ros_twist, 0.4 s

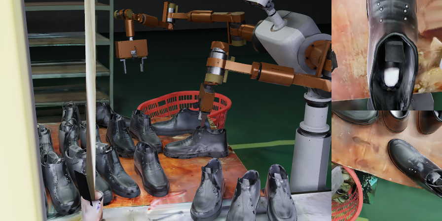R 575 -448 312, -3 17 -99, 98 21 1, 84. L 348 -29 168, 17 -3 -99, -22 -97 -1, 83. Camera 955 1687 847, -24 -91 -33, -97 25 0

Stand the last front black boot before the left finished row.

right_twist: {linear: {x: 0.000, y: 0.000, z: 0.000}, angular: {x: 0.00, y: 0.00, z: 0.00}}
right_gripper: {position: 0.084}
left_twist: {linear: {x: -0.023, y: -0.002, z: -0.001}, angular: {x: 0.00, y: 0.01, z: -0.12}}
left_gripper: {position: 0.084}
